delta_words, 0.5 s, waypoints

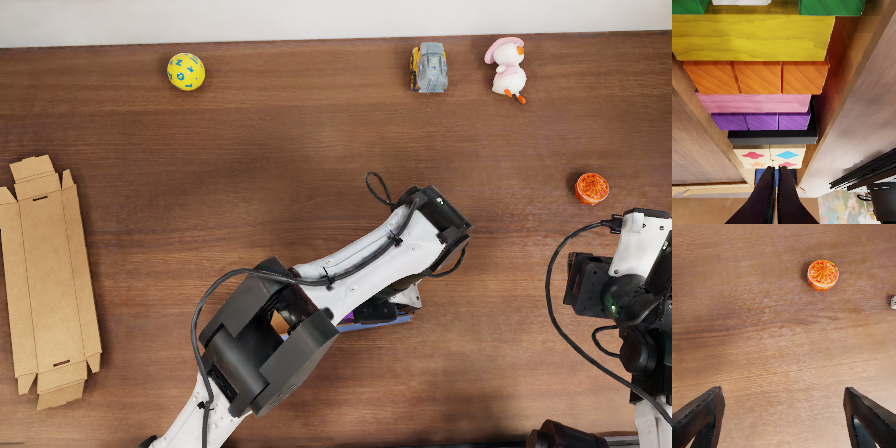R 338 706 222, 8 75 65, 99 0 -12, 68. L 0 815 196, -51 85 -11, 18 -2 -98, 3. Camera 896, 0 93 37, 100 0 0

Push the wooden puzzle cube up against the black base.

R right 0 L left 38 up 25 away 7 tipaway 10 ccw 34 tipright 16 close 3
